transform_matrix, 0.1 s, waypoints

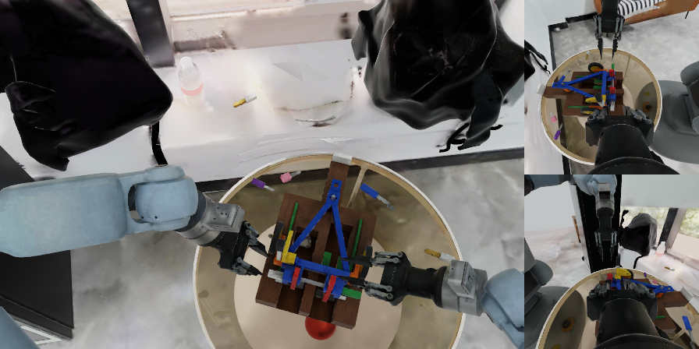R 403 -34 260, -5 87 -49, 100 6 0, 32. L 358 111 234, 6 -51 -86, -99 -13 0, 36. Camera 129 17 1232, 37 15 -92, 39 -92 0
right matrix: -0.027 0.998 -0.054 0.403 0.487 0.060 0.871 -0.034 0.873 -0.002 -0.488 0.260; gripper: 0.032
left matrix: 0.110 -0.992 0.063 0.358 -0.849 -0.127 -0.513 0.111 0.517 0.003 -0.856 0.234; gripper: 0.036

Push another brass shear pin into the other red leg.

right matrix: -0.012 1.000 0.000 0.430 0.480 0.006 0.877 -0.077 0.877 0.011 -0.480 0.266
left matrix: 0.104 -0.993 0.062 0.363 -0.862 -0.121 -0.493 0.088 0.496 -0.002 -0.868 0.271
